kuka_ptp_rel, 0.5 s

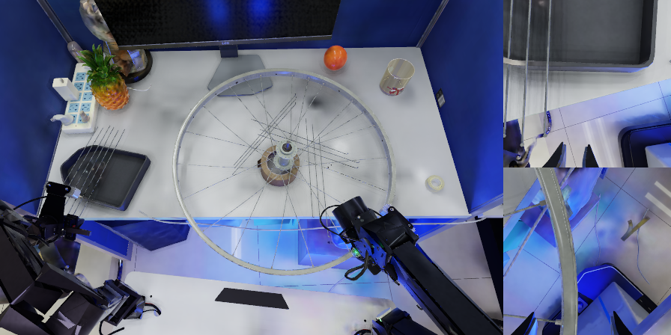R joints 33 67 48 -66 18 78, 188 -246 90, 20 -23 -95, -72 -70 2, 43. L joints 60 72 48 -55 28 66, 183 463 84, 46 -10 -88, -14 -99 4, 11. Camera 12 -14 886, 40 7 -91, 11 -99 -2

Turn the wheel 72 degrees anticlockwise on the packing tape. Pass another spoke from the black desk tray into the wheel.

R: PTP_REL {A1 -0.01, A2 0.01, A3 0.07, A4 0.00, A5 0.00, A6 0.00}
R: GRIP(44.0)
L: PTP_REL {A1 1.49, A2 4.80, A3 0.61, A4 3.20, A5 0.18, A6 2.39}
L: GRIP(10.5)
